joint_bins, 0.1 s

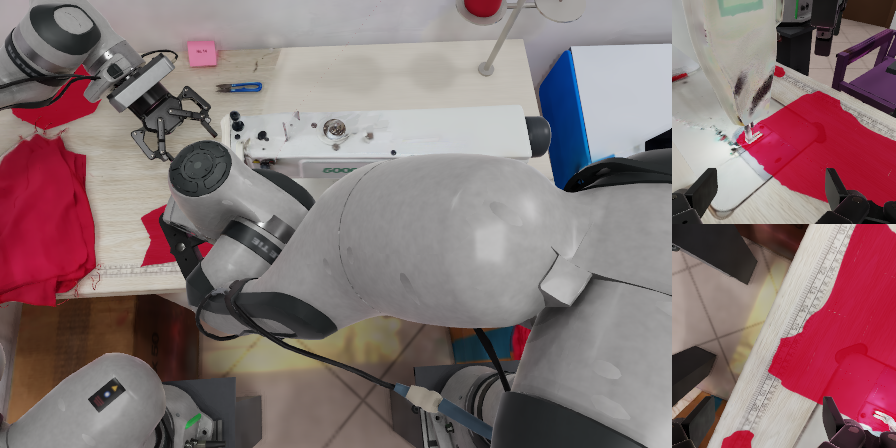R joints 51 8 2 -140 -1 148 -61, 284 111 99, 0 0 -100, 90 43 0, 89. L joints 41 56 -41 -92 -3 92 137, 493 213 75, -60 -60 -53, -71 71 0, 89. Camera 65 -8 908, 31 -4 -95, -6 -100 2

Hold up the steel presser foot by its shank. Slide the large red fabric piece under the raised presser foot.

128 128 128 128 128 128 128 254 128 128 128 128 128 128 128 254
